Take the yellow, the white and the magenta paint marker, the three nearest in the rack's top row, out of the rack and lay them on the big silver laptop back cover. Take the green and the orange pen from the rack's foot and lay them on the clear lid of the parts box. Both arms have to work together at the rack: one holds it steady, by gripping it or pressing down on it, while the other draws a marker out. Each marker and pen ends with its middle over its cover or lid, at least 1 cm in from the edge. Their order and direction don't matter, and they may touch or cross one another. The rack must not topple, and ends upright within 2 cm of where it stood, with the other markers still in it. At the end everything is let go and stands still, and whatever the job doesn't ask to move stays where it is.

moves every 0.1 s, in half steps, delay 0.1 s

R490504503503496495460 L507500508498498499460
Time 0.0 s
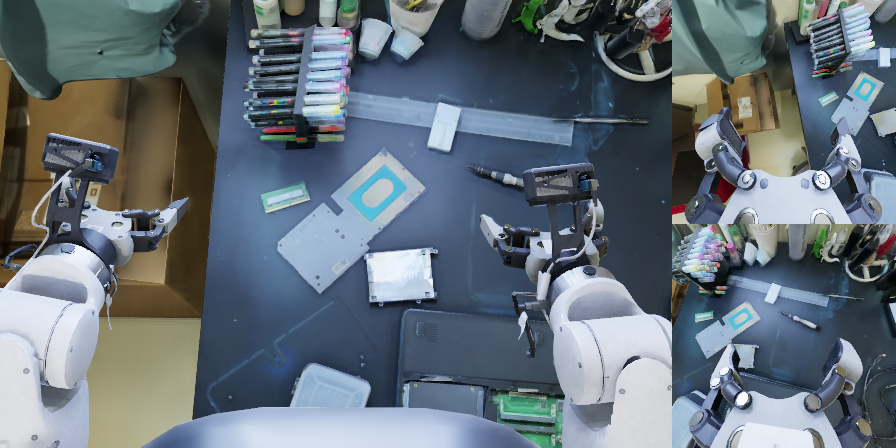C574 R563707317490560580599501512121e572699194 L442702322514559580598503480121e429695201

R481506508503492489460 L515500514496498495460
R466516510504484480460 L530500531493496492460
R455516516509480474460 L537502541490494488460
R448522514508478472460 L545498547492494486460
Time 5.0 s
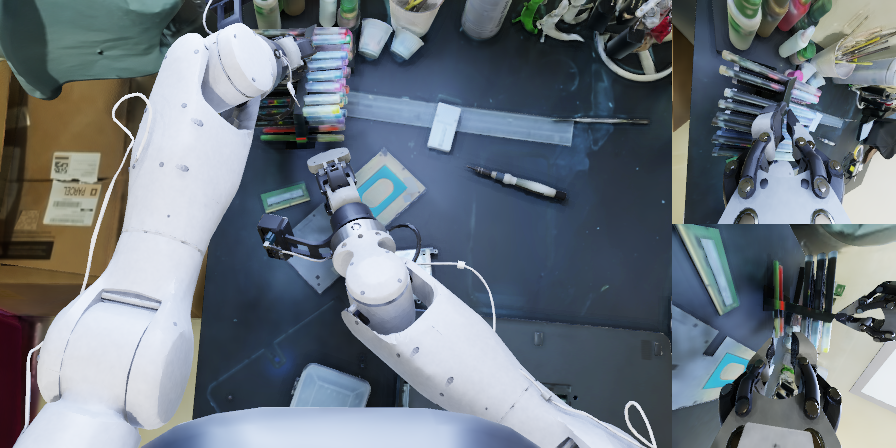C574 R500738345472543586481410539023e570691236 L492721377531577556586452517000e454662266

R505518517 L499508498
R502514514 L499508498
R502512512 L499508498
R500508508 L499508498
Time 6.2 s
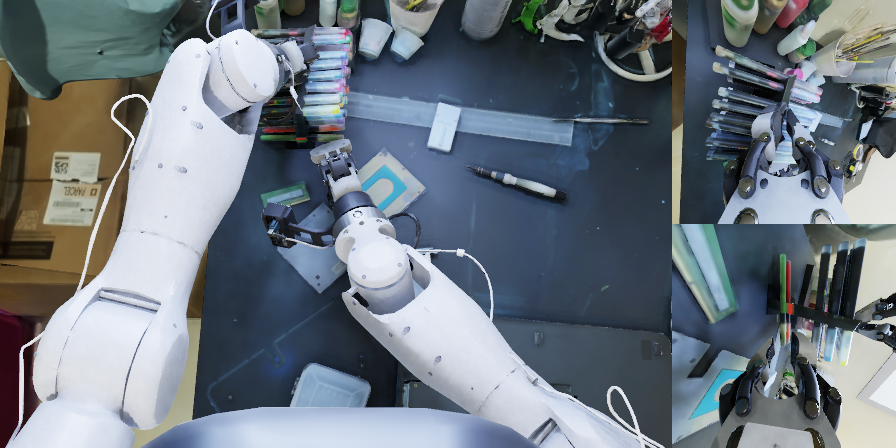C574 R501743350472543586481410539023e565689239 L493722376533576556586451516000e453662266

L489508499
L493510496
L493510496
L493510496
L493508496
L493508496
L494510495
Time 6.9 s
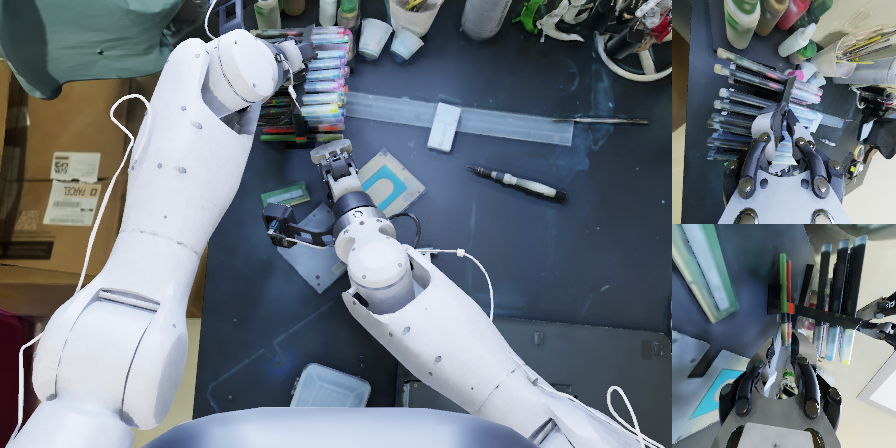C574 R501743350472543586481410539023e565689239 L492722377532576556586452516000e453662266

L497510497
L497508497
L496508495
L496510495
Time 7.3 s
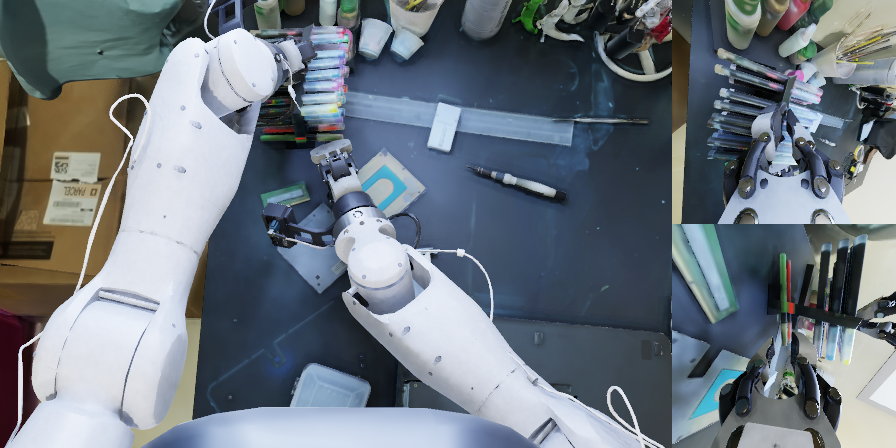C574 R501743350472543586481410539023e565689239 L492722377532576556586452517000e453662266

L497510497
L497508497
L496508495
L496510495
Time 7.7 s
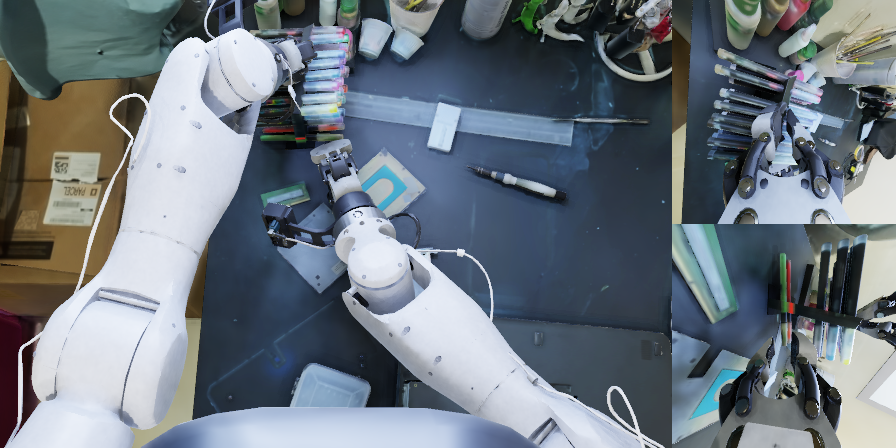C574 R501743350472543586481410539023e565689240 L492722377532576556586452517000e453662266

L496510495
L496508495
R503504510499500496500 L497506497
R505506517 L499504498
R503504516 L499504498
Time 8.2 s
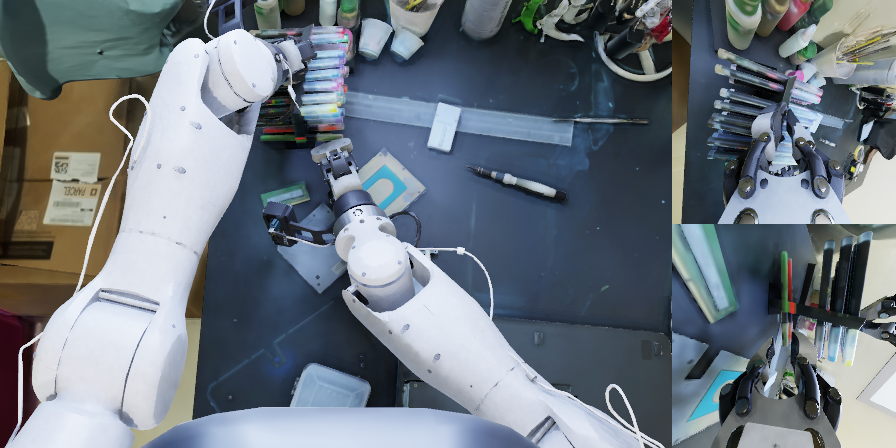C574 R501744352473544586479410540023e565689241 L492722377532576556586452517000e453662266

R502504514499500498500 L500502500
R502504512 L502500499
R502502514 L502500499
R500502508 L504500499
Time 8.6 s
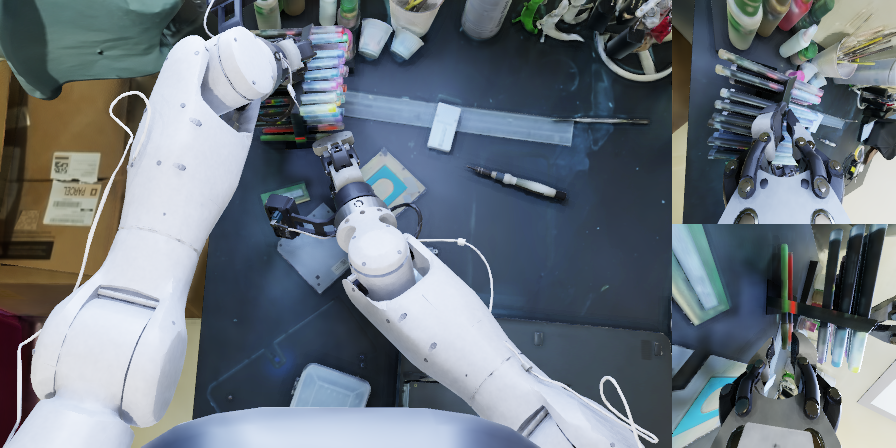C574 R502745355473544585479411540023e563687243 L492722377532577556586452517000e453661267

R503502510
R502504512
R503502511
R502500506501500498478
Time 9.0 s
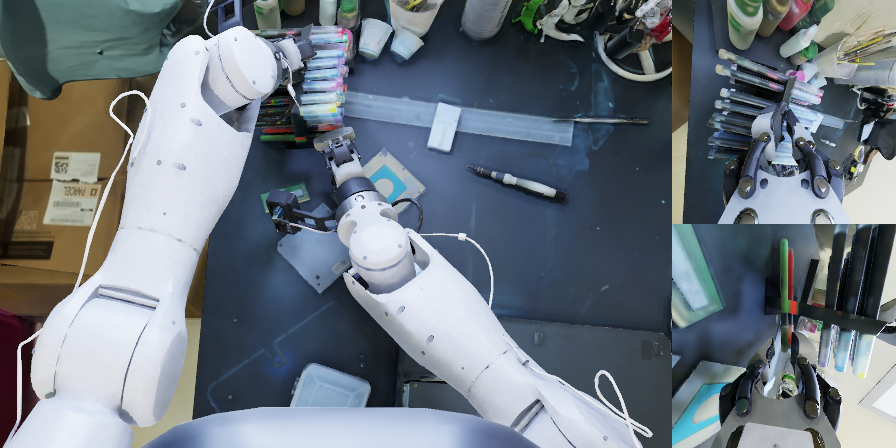C574 R502745357473545585478411540023e562687244 L492722377531577556586452517000e453661267

R501500502501500498478
R500500500500500500489
R500500500500500500494
R500500500500500500494
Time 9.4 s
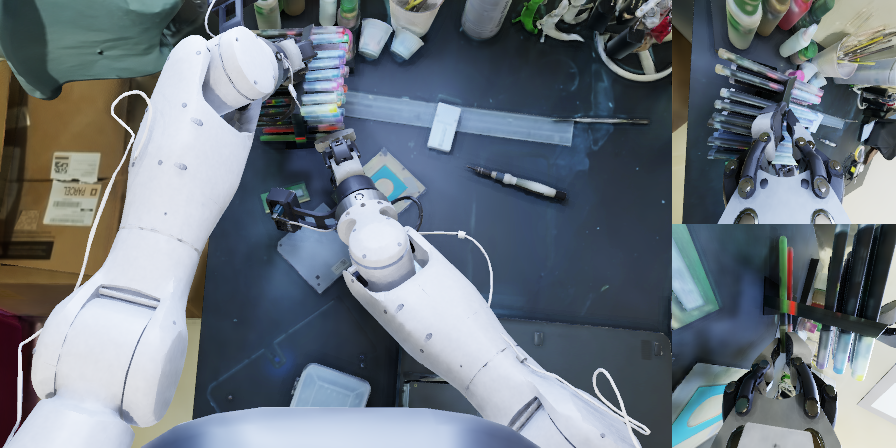C574 R502745357474544586478411539007e562686244 L492722377532577556586452517000e453661267

R500500500500500500494
L498506499
R500502500 L494512495
R512498498 L496510495
R522496498 L494510495
R543490498 L493510496
R558488497 L493510496
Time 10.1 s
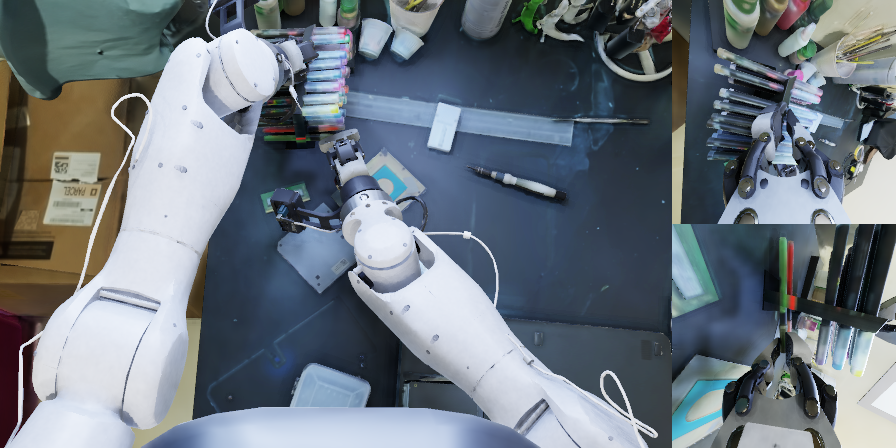C574 R505744356473544585478411539007e566687243 L493722377532576556586452516000e453662266

R572484497 L493510496
R578484495 L493510496
R580482495498504499494 L493510496
R577480494494504500494 L493510496
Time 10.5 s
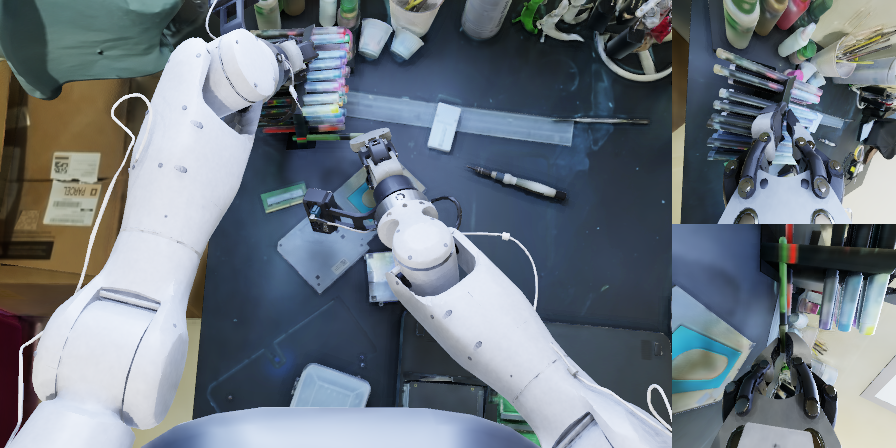C574 R518741355474545585478411540007e576687240 L493722377532576556586452516000e453662266

R562476484482506501494 L493510496
R549474475470510503494 L493510496
R527466465469510507494 L495506497
R518468455471508507494 L496504499
